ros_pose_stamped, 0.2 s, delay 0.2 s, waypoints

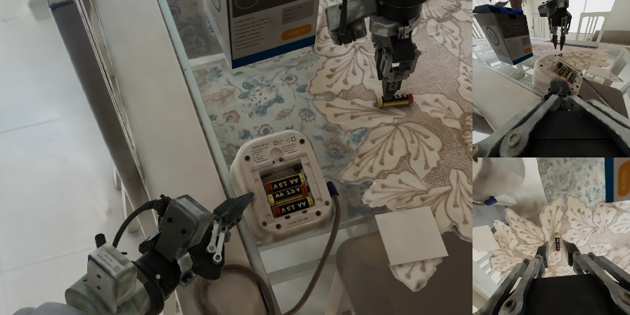R 639 -305 59, 0 -7 -100, 99 -17 1, 32. L 534 -83 56, 49 -84 -23, -86 -51 -1, 0. Camera 122 67 815, 52 -17 -84, -31 -95 0
right_pose: {position: {x: 0.6386, y: -0.3047, z: 0.0587}, orientation: {x: 0.763, y: 0.645, z: -0.023, w: 0.026}}
right_gripper: {position: 0.0322}
left_pose: {position: {x: 0.5335, y: -0.0833, z: 0.0562}, orientation: {x: 0.680, y: -0.392, z: 0.539, w: 0.305}}
left_gripper: {position: 0.0000}

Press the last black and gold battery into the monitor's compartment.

right_pose: {position: {x: 0.6451, y: -0.3124, z: 0.0509}, orientation: {x: 0.766, y: 0.642, z: -0.028, w: 0.028}}
right_gripper: {position: 0.0319}
left_pose: {position: {x: 0.5310, y: -0.0818, z: 0.0423}, orientation: {x: 0.691, y: -0.393, z: 0.527, w: 0.301}}
